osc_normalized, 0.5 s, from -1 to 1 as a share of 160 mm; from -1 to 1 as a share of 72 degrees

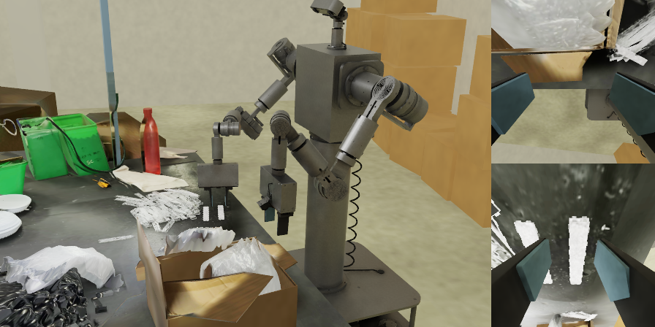R 394 -136 28, 4 17 -98, -96 28 1, 47. L 396 412 194, 3 1 -100, 0 -100 -1, 82. Camera 949 1674 876, -32 -88 -34, -94 34 0

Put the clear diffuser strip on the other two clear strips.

[0.344, 0.298, 0.067, 0.044, -0.013, 0.000, -0.15, 0.000, 0.000, 0.000, 0.000, 0.000, 0.000, -1.00]
